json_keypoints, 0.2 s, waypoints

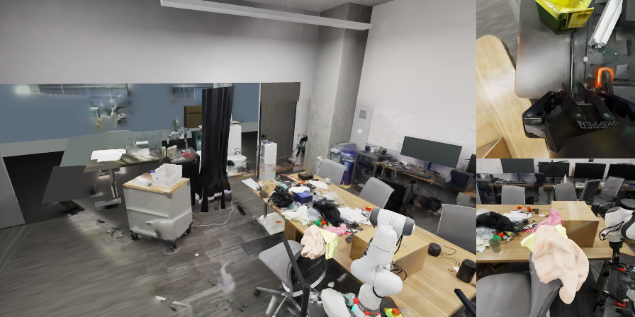R 181 -146 98, -33 -3 -94, -12 99 1, 29. Camera -1091 672 1526, 94 10 -33, 11 -99 0
{"arm": {"points": [220.4, -142.6, 210.6, 183.5, -171.0, 97.3, 177.6, -122.0, 97.7]}}

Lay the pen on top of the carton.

{"arm": {"points": [220.7, -142.7, 212.4, 183.7, -169.6, 99.0, 178.1, -123.7, 99.4]}}
